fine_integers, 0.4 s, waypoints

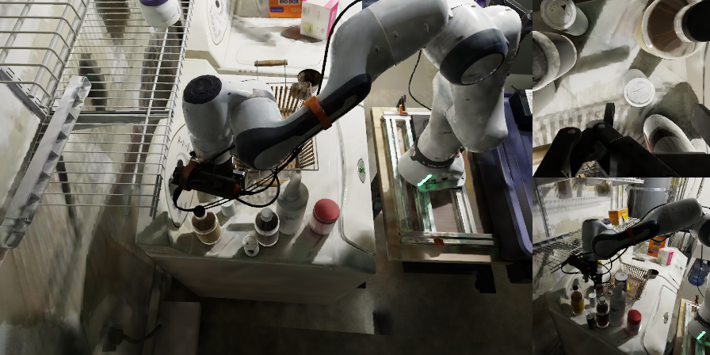R 631 212 167, 2 9 -100, 97 -24 0, 74. Camera 497 575 965, 2 -45 -89, -100 -3 -1
63125,21196,16742,-24284,-18962,-1067,7443

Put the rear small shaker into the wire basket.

63163,21256,9472,-24360,-19001,-1091,7427
